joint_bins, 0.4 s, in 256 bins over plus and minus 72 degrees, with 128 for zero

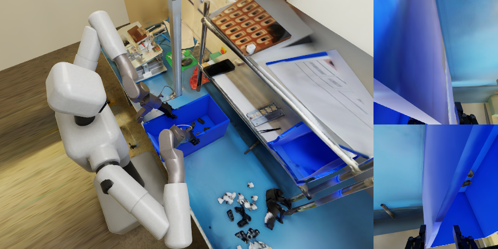R joints 78 68 -71 -133 -32 -29 72, 395 -159 203, 56 20 -81, -12 98 16, 40. L joints -134 22 128 -129 11 10 -49, 375 32 168, 55 -14 -82, 16 99 -6, 42. Camera 127 -551 1115, 25 44 -86, 87 -48 0

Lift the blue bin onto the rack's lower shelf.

124 130 121 127 117 131 121 0 130 130 126 128 130 127 126 0
